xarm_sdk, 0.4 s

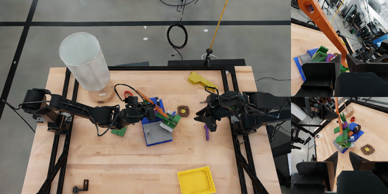R 3 -198 213, 0 76 -65, 81 -38 -45, 27. L 58 -2 199, 55 -74 -38, -38 -63 67, 12. Camera -271 15 1049, 40 1 -92, 1 -100 -1
right.set_servo_cartesian([3.4, -198.0, 213.3, -145.4, -37.7, 41.9])
right.set_gripper_position(291)
left.set_servo_cartesian([58.3, -1.9, 199.4, 119.7, -39.1, 17.1])
left.set_gripper_position(125)

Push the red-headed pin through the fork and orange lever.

right.set_servo_cartesian([3.2, -197.8, 213.1, -145.4, -37.7, 42.0])
right.set_gripper_position(289)
left.set_servo_cartesian([57.1, -9.7, 190.0, 118.6, -38.4, 18.4])
left.set_gripper_position(0)
